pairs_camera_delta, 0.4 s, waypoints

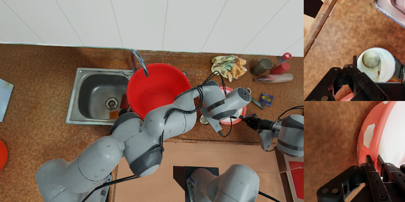R 555 105 905, -50 -25 83, -49 -71 -51, 12. L 326 116 912, -17 42 89, -50 -82 29, 59. Camera 950, 1 -32 -95

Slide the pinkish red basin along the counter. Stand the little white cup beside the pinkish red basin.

R: position x=-1 y=+0 z=+0 rotation rx=+0.0 ry=-0.1 rz=+0.0 grip=-12 | L: position x=+6 y=-3 z=+24 rotation rx=+0.7 ry=-0.3 rz=+0.1 grip=-41
